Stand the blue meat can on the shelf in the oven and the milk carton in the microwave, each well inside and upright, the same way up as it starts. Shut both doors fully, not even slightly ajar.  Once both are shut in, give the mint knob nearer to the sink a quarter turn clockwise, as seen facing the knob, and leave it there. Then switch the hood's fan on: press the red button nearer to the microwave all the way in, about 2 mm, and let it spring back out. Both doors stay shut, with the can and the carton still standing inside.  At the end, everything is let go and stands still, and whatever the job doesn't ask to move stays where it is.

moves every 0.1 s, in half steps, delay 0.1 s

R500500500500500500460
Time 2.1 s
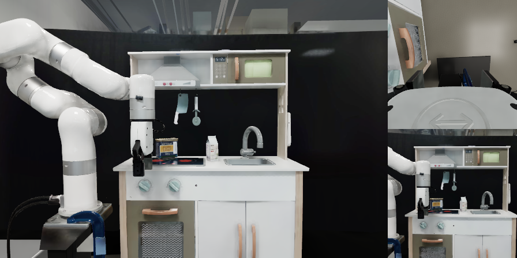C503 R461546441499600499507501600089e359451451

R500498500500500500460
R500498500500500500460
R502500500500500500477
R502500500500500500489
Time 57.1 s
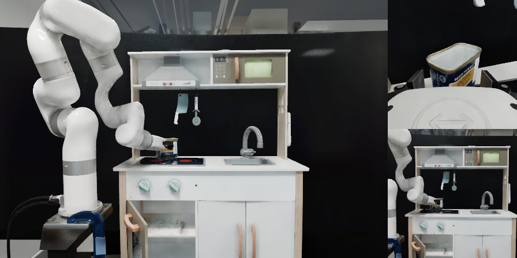C503 R466533528534526590406500535088e405431428

R500500510500508500500
R502500509500510500500
R500500510500508500500
R502502507498508500500
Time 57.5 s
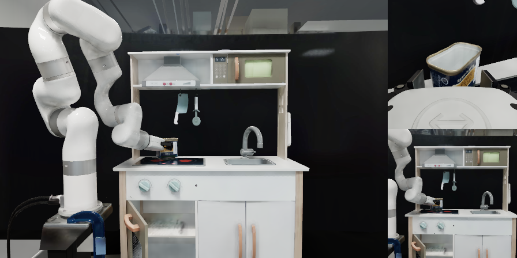C503 R467533530540526588409499542088e405431429

R500500506500506498500
R500498506500506498500
R501502504500506500500
R500500506500506500500
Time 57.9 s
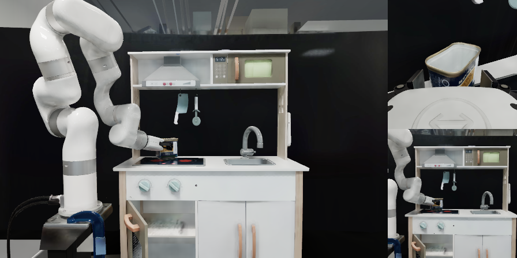C503 R467533531544526586411500546088e406431430

R499500504
R500498506500504500500
R505498505500508500500
R502500507500508500500
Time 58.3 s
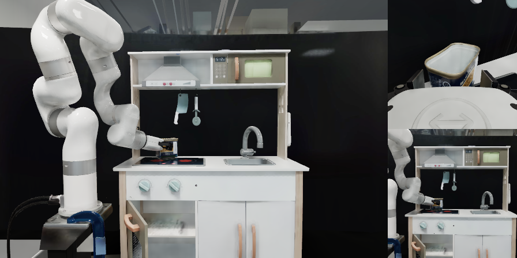C503 R468533531549526583414500551088e406430431

R503500505500508500500
R501500504500508500500
R500498506500510500500
R500498506500508500500
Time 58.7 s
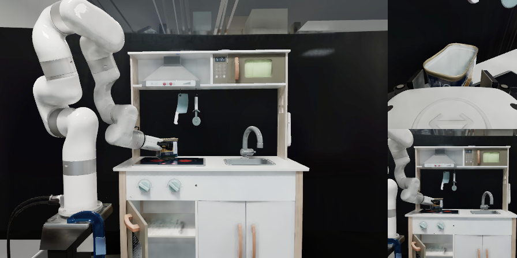C503 R468534532555527579418500557088e406430432

R501498504
R501500502500502500460
R501500502500502500460
R500498502500500498464
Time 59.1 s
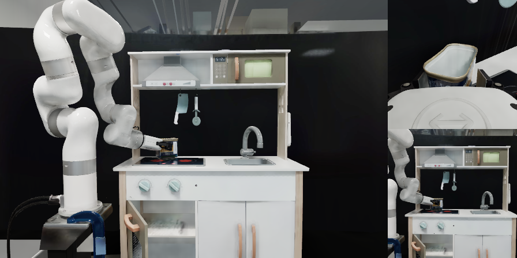C503 R468534532557526578419500559068e407430433

R500500500500498500482
R498502500500498500488
R502498499500502500488
R500500500500500500488
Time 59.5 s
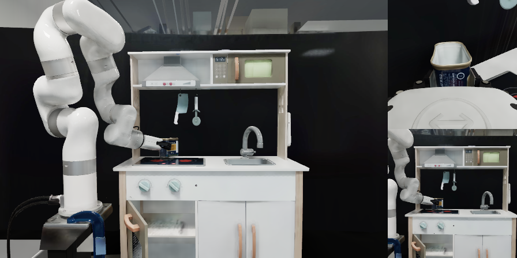C503 R468533532557526578419500559054e407430433

hold
hold
hold
hold
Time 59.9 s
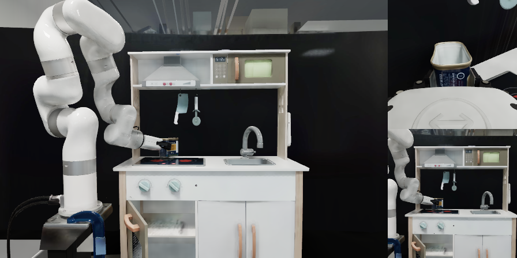C503 R468533533556526578419500558054e407430433

R500500500500500500515
R500500500500500500515
R500500500500500500512
hold
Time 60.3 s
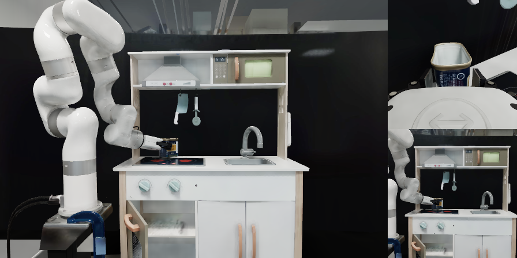C503 R468533533556526578419500558068e407430433

hold
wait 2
R508502510498500501500
R514502520495500503500
R511498515
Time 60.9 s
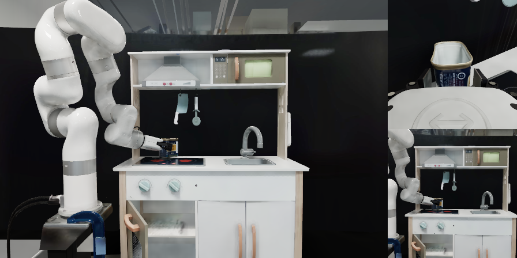C503 R469534534556529578419500558068e407430434

R505496505502500500473
R502500500500500500473
R502500500500500500481
R500500500500500500487
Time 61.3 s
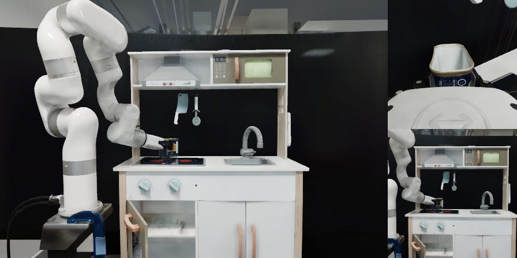C503 R470533535556528578419500558055e408430435

R500502498500502500487
R500500500500500500487
R500492494
R503480486502500499490
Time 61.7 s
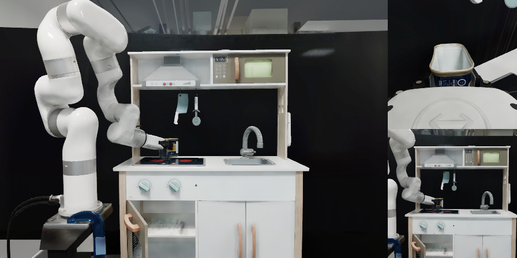C503 R470533535556529578418500558055e407430434

R508474483
R505482489
R509486488502494499490
R513488481502488499490
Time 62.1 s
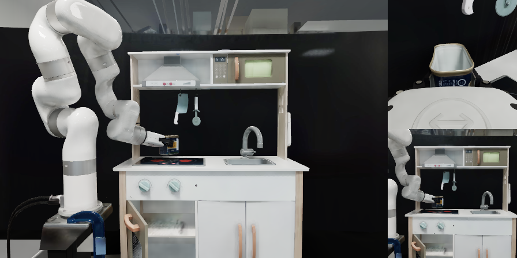C503 R471530532555527579418500557055e405431429

R517488473502490500490
R512492484502494500490
R514494485502492499490
R514496479500486500490
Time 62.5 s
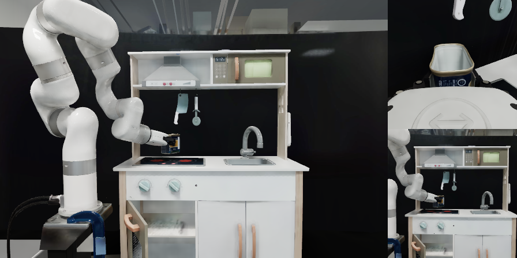C503 R473528528546526585412500548055e403432424

R519494474500488500490
R516492483502492499490
R515494483502492500490
R515496481500488500490
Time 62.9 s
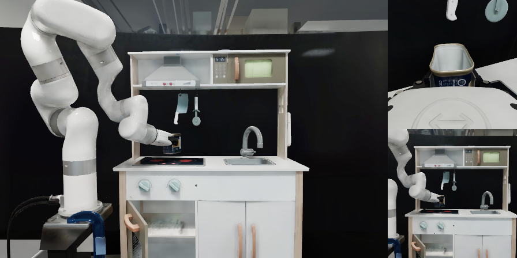C503 R475528524539526588409500541055e402433423

R519492480500488498490
R516494483500490500490
R514494485502492500490
R514494485502492500490
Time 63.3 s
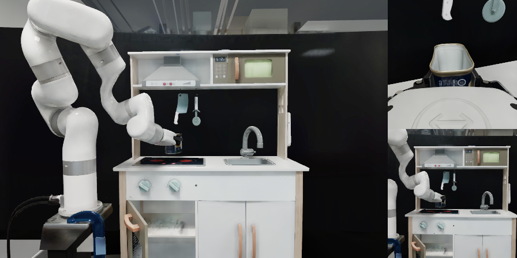C503 R478527520529526592405500530055e402433422

R514496485500494500490
R513496489500494498490
R511496490500494498490
R511496488500496500490
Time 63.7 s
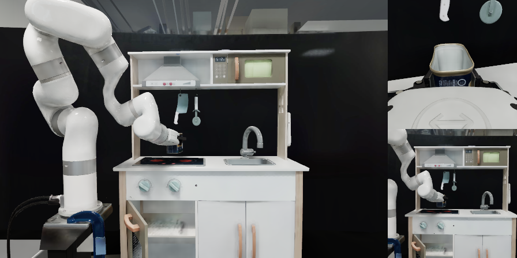C503 R479527518525526593403500526055e403432423

R508496492502496500490
R508496494502496500490
R508498494500496500490
R510496494
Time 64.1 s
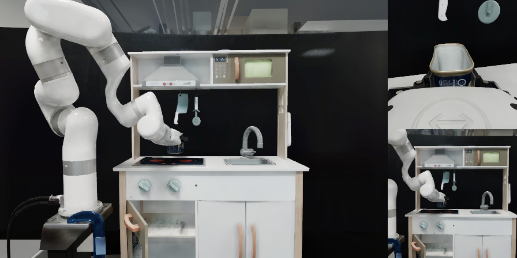C503 R481526516520526594402500521055e404432424

R508498494500498500490
R505496495500496500490
R507496496
R507496496502498499490
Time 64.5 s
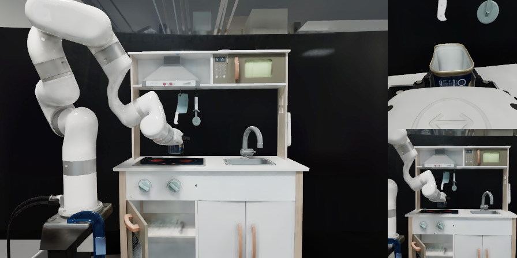C503 R482526515518527595402500519055e405432425

R505498495
R505498495500498500490
R505498497
R507496496500498500490
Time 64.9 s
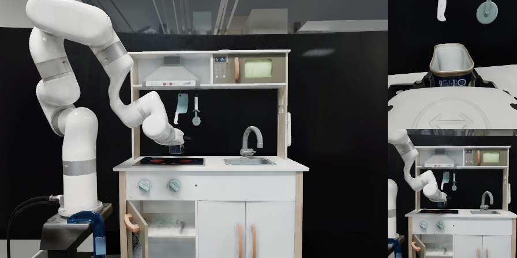C503 R482526514516526595401500517055e406431426

R505498495
R505496497500498498490
R503498497
R505496495502498500490
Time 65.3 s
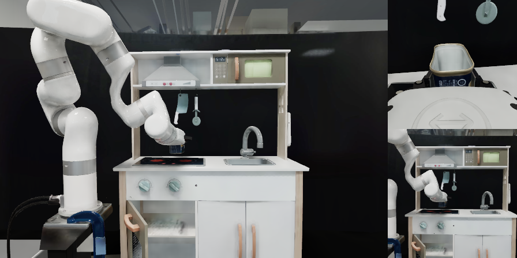C503 R483526513515527595401500515055e406431427

R505496497
R507498498500498500490
R504498499
R504498499
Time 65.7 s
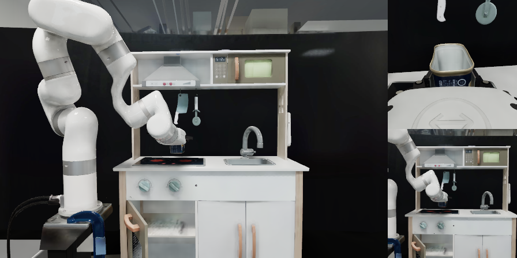C503 R483526513513526596401500513055e407431427

hold
hold
R512496493500500498490e503498505
R539492466500500494490e513494524
R569490431499502489490e528492544
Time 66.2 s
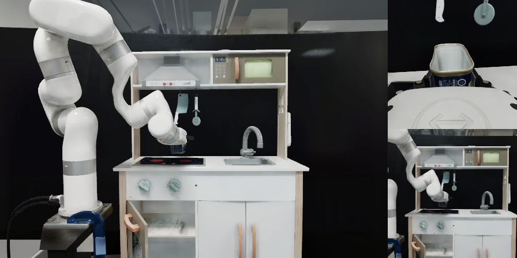C503 R486525510512526596401502512055e410430430

R583496397497500489490e549492553
R575506366493498494490e572498551
R557516339491498502490e583504541
R529522332492498508490e589512522
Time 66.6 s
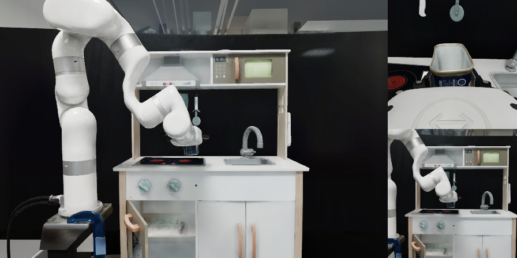C503 R499525483511528595401506509055e421430439

R503524348495498513490e585518505
R488520373497498514490e567518496
R489512421498500510490e541514492
R499504473e515506498
